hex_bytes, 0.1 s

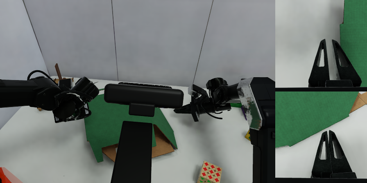R 171 541 541, -88 44 20, 22 0 97, 0. L -222 470 456, -19 75 63, 95 -2 31, 8. Camera 593, 0 63 78, 100 0 0

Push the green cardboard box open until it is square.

7F77F88078177FC809FFF7C67D07FC8687FA799FFF
